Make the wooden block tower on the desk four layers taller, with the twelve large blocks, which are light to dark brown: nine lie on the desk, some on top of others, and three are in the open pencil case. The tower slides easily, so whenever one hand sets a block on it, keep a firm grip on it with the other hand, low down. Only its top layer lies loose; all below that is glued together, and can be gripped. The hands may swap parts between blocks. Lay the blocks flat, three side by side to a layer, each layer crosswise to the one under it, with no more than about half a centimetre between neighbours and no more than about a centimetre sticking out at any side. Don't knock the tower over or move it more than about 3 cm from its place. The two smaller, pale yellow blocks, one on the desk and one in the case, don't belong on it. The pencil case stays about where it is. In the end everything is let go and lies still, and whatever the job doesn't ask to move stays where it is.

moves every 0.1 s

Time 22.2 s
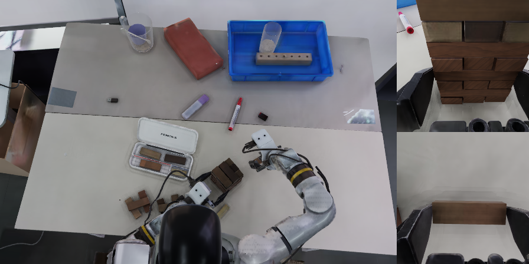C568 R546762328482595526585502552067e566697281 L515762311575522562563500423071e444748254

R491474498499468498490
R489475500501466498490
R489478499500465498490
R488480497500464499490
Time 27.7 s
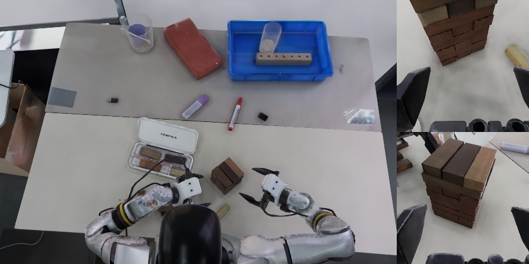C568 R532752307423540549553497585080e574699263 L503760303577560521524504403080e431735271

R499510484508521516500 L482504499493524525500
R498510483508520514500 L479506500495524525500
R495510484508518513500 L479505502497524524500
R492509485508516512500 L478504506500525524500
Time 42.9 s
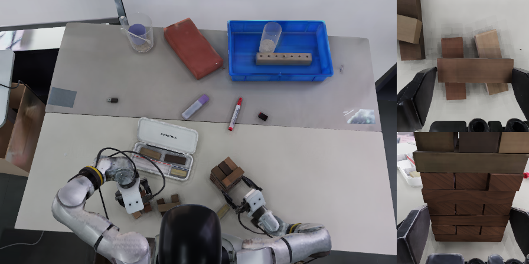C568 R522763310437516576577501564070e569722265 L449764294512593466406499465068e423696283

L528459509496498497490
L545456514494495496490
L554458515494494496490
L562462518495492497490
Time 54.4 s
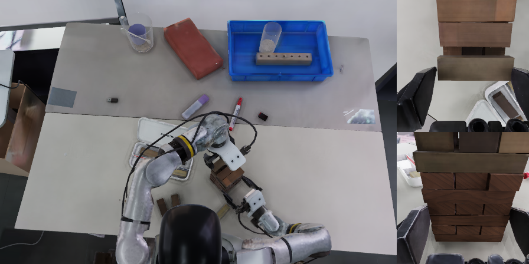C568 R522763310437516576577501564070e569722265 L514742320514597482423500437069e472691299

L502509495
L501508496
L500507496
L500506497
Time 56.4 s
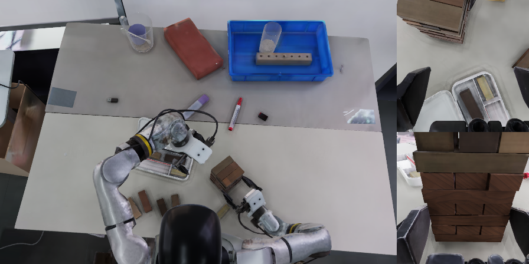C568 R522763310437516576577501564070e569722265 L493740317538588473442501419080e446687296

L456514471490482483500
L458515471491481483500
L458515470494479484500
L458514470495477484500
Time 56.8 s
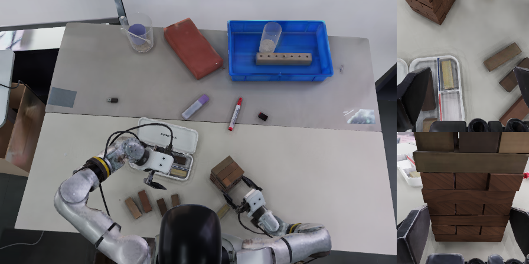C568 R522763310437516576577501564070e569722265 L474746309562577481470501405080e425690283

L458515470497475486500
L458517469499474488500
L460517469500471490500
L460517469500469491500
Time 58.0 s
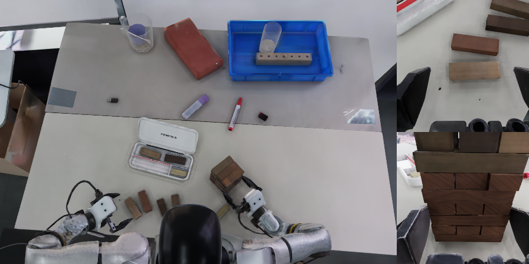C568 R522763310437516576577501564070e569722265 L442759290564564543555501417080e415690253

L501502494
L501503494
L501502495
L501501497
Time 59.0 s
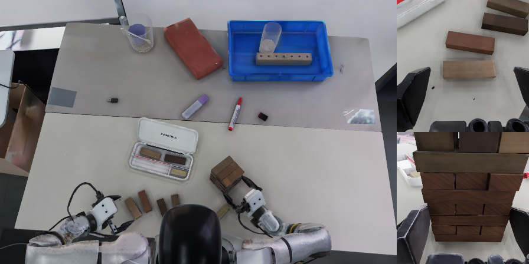C568 R522763310437516576577501564070e569722265 L443761289565564542555498417080e414692255

L501523507
L501523509501497501500
L503518508
L502515506
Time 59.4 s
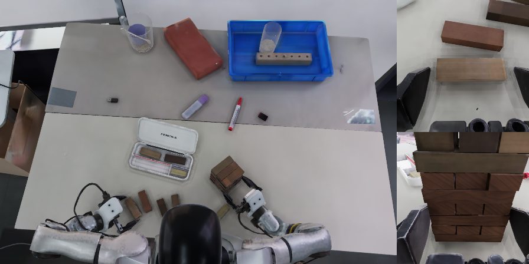C568 R522763310437516576577501564070e569722265 L445768290565564542556498417080e414698262

L501509504e499508499
L501506502e499505496
L500501505
L501501505
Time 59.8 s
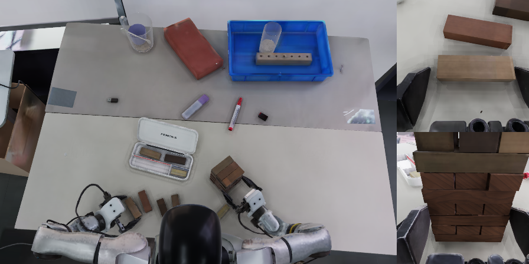C568 R522763310437516576577501564070e569722265 L445771291563564544559499419080e414700262

L501500501500501501476
L501500500500501500476
L502500499500501500487
L502500498501501500490
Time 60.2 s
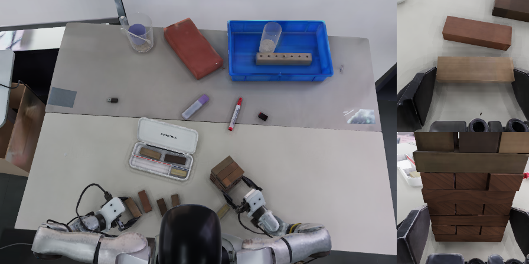C568 R522763310437516576577501564070e569722265 L446771291563564544558499419068e414699262

L504492498500501500490
L505485498500501500490
L513472504501502499490
L521464509502504497490
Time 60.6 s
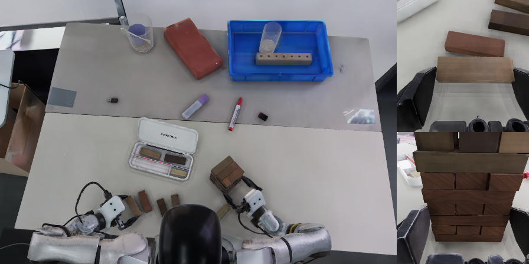C568 R522763310437516576577501564070e569722265 L447764292563563545558501418068e414695258

L537460514503506495490
L550461516503507493490
L560463518504506492490
L563465518504505493490
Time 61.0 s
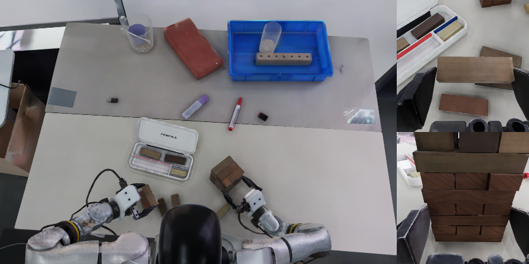C568 R522763310437516576577501564070e569722265 L464751298571556543551501414068e415690256

L564468518504504493490
L565470517503503494490
L563474517502500495490
L561476515502498496490
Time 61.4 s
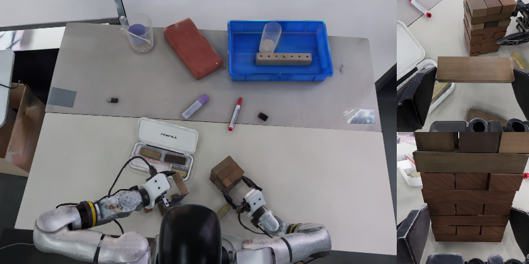C568 R522763310437516576577501564070e569722265 L484742304576549543548501412068e415693267

L557480514501495498490e522519556
L554481515501493499490e532519555
L550481518500490500490
L547481523501488501490
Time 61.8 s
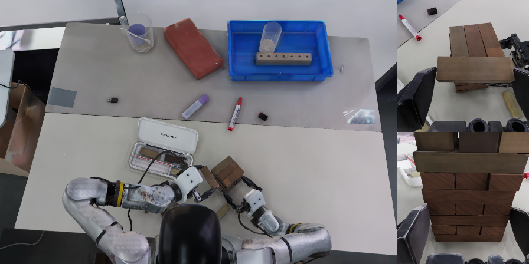C568 R522763310437516576577501564070e569722265 L507737308574549547554500416068e428701289

L536489519500487501490
L528496514499488501490
L514495510501492500490
L507491508502496499490
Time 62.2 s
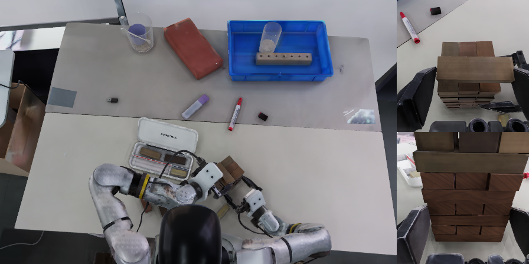C568 R522763310437516576577501564070e569722265 L516738311566553553563499422068e441703297

L502489506503498498490
L504489504503500498490
L504489503503500498490
L504490502503501498490
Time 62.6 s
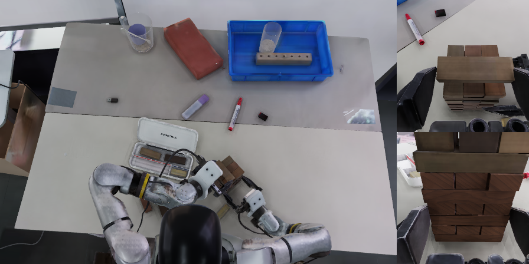C568 R522763310437516576577501564070e569722265 L516737312566552555564500423068e441703297

L504493501
L503495500
L502497501
hold
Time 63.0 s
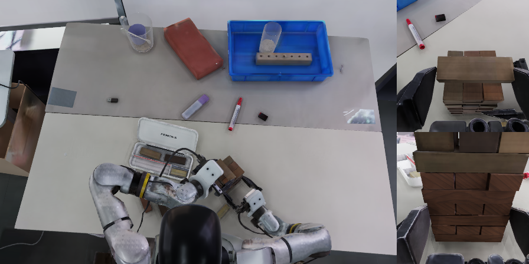C568 R522763310437516576577501564070e569722265 L516735312566550555564500423068e441702298

hold
hold
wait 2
L502502504
L504505507
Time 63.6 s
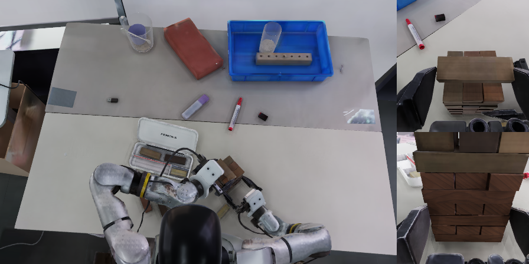C568 R522763310437516576577501564070e569722265 L517736313566550555564500423068e441702298

L507508510
L509511511
L510512511
L510512511499500501490
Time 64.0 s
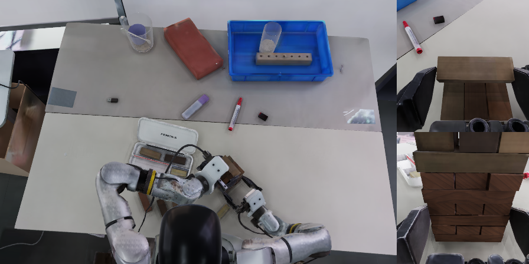C568 R522763310437516576577501564070e569722265 L521738316567550555563500423068e445704299

L508510509
L507508506e505512500
L504505503e502513499
L503502502
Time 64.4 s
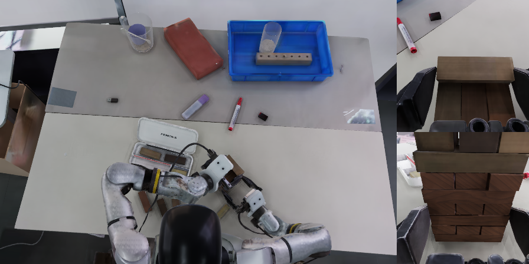C568 R522763310437516576577501564070e569722265 L523742317567552553563499422068e447708299

L502498503
hold
hold
hold
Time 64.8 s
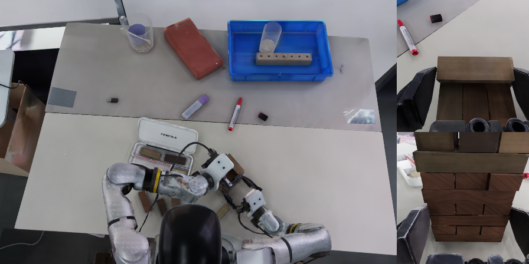C568 R522763310437516576577501564070e569722265 L524741318567551554563500422068e448708299

L500500499501500499514
L500500499500500499514
L501499498500500499510
L502499497
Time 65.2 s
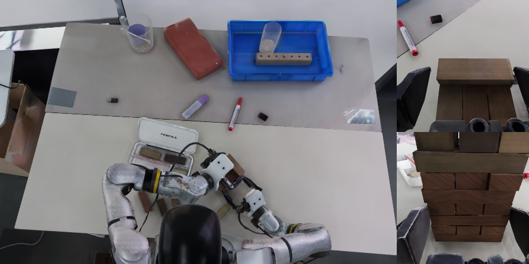C568 R522763310437516576577501564070e569722265 L524741318567551555563500422080e447708299

L499492493
L496486490
L484485488500504500500e479496493
L473488489500507500500e465496486
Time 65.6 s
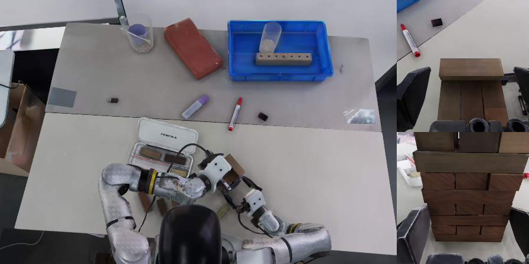C568 R522763310437516576577501564070e569722265 L520737316568550554563500422080e443707297

L459497486500511500500
L454503481500514500500
L450512475499515502500
L452517470498515503500
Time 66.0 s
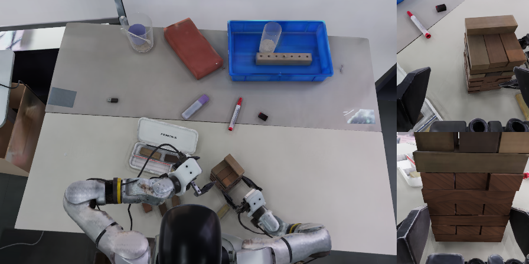C568 R522763310437516576577501564070e569722265 L501739312572551546553500415080e424703284

L451521467497513504500
L451525466495512506500
L451528463495510508500
L452530462494509508500
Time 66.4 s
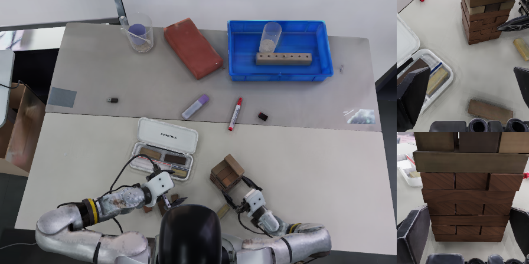C568 R522763310437516576577501564070e569722265 L484746304572558537545501411080e415697267

L455532460494507509500
L457532462494506509500
L467527468495504508500
L476522474495502506500
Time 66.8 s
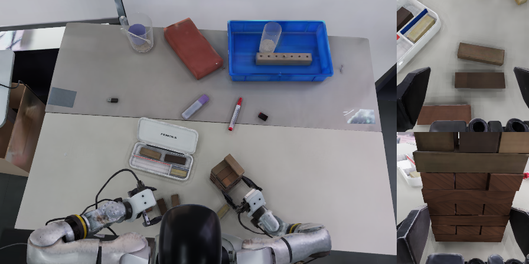C568 R522763310437516576577501564070e569722265 L468757292567568529538502408080e414691257

L488513483496500503500
L493508489496499501500
L497504493497499500500
L497504494497498501500
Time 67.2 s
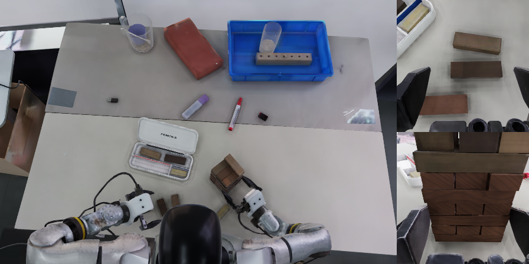C568 R522763310437516576577501564070e569722265 L466759290566569528537502407080e414691256

L497504493496498500500
L498504493496498500500
L499503494497499500500
L499502497
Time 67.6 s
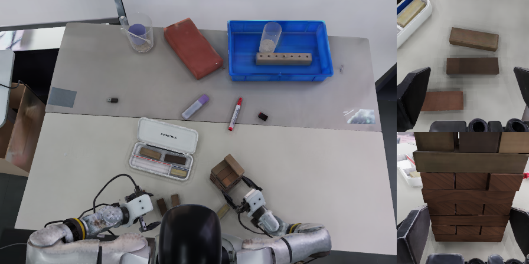C568 R522763310437516576577501564070e569722265 L466759288566570527538500407080e414691256

L500501498
hold
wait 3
L501508502
L502516504
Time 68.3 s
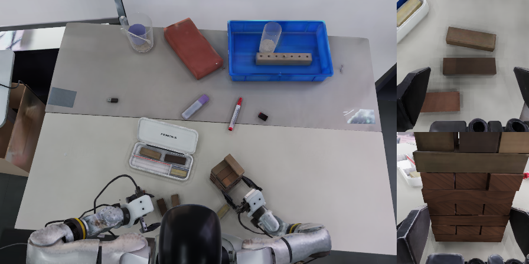C568 R522763310437516576577501564070e569722265 L467761288566570526537499407080e414693257

L504524506
L505526506
L505521505
L504516504
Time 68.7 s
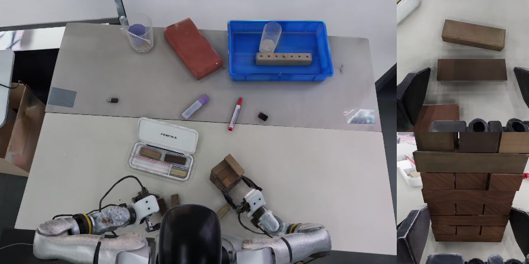C568 R522763310437516576577501564070e569722265 L469768289566570526538498407080e414700262

L502510503
L502506501
L500503501
hold
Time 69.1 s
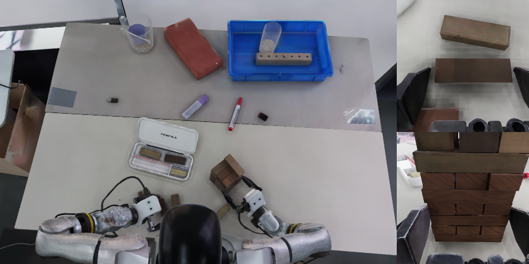C568 R522763310437516576577501564070e569722265 L470770289566571526538499408080e414702263

L501500501501500500476
L501500501501500500476
L501500501500501500487
L501500500500501500489
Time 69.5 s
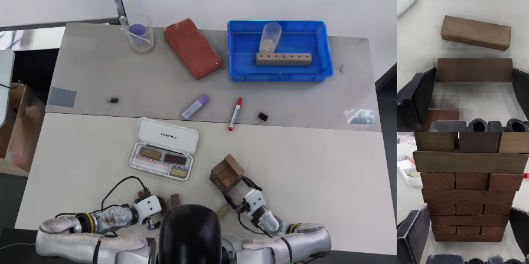C568 R522763310437516576577501564070e569722265 L470770289566571526538499408069e414702263

L500500500500500500488
L500500501501500500488
L501500500
L502499499
L502491499
L502482499
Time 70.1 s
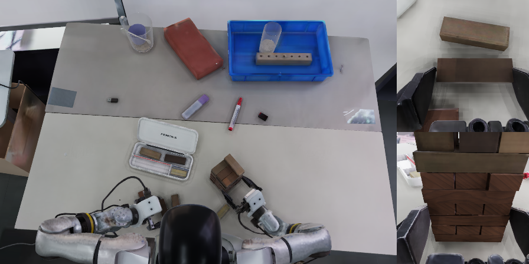C568 R522763310437516576577501564070e569722265 L470769289565571527538500407069e414701263

L514466509501500495490
L527455518502499490490
L541450525504498487490
L548450526504497487490
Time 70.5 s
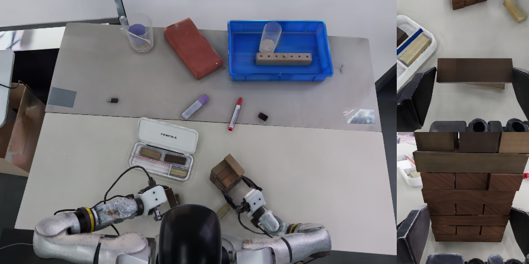C568 R522763310437516576577501564070e569722265 L477757295570565529538501407069e414697263

L554453526504495488490
L555456526503493489490
L551463522502490491490
L547468521501487494490e531519547
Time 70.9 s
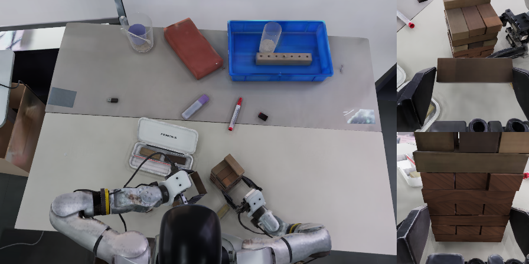C568 R522763310437516576577501564070e569722265 L500740304577552538544500410069e421703280

L541478521500484497490e538519545
L537483525501482499490
L530491523501484501490
L526498518500487501490
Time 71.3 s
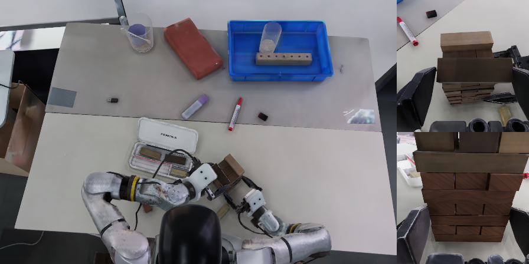C568 R522763310437516576577501564070e569722265 L514737309570551549558499418069e435709294

L513499513500491501490
L505497509501494500490
L500494506501497499490
L502493503
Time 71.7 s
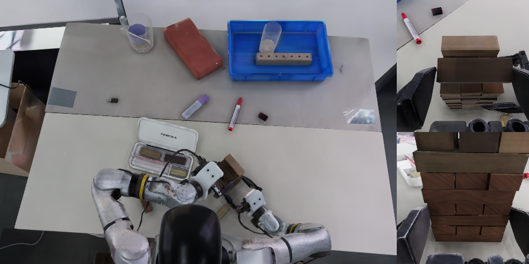C568 R522763310437516576577501564070e569722265 L516738311566553553562500422069e440710296

L502493503
L502493504
L502494503
L501495502
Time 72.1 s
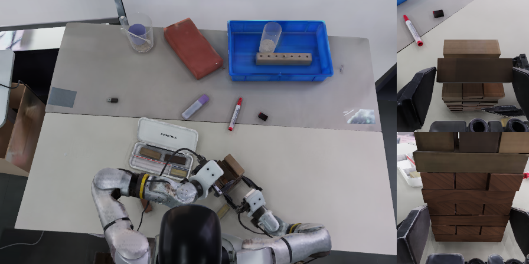C568 R522763310437516576577501564070e569722265 L516737312566552554563500422069e440710296

L501497501
hold
hold
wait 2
L501504502
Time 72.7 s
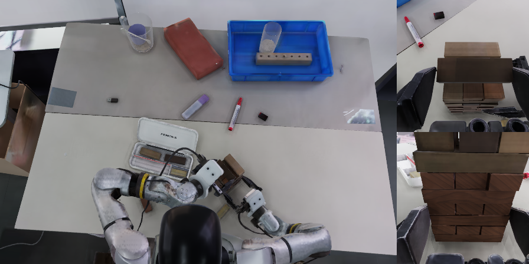C568 R522763310437516576577501564070e569722265 L516736312566552554563500422069e440710296

L503507504
L504510505
L504511505
L504509504
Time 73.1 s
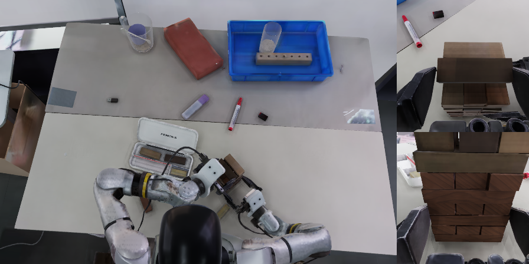C568 R522763310437516576577501564070e569722265 L518739314567552554563499422069e441711297

L504507503
L503505502
L501504501
L500504500e501508498
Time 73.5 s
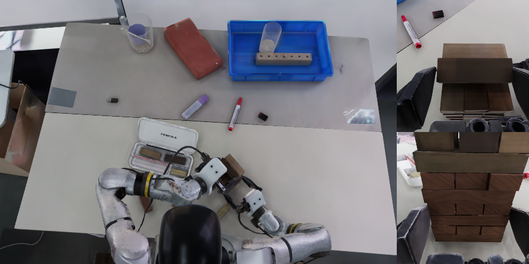C568 R522763310437516576577501564070e569722265 L519740315566552554563499423069e442712297

L500503499e501508498
hold
hold
L500500500501500500514
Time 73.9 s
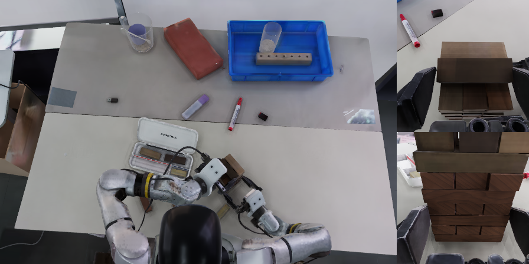C568 R522763310437516576577501564070e569722265 L519740315567552554563499422070e442714296

L500501500501500500513
L501500499500500500510
L501499498
L498491494
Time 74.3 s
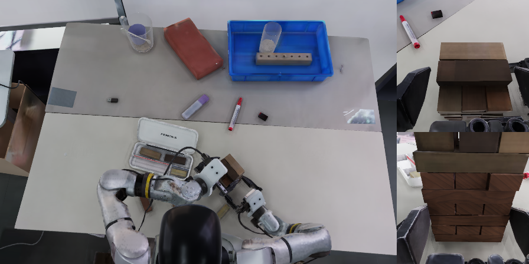C568 R522763310437516576577501564070e569722265 L519740314567551554563500422080e442714296

L496484489
L486486485500504500500
L476494485500507500500
L464508483500512501500
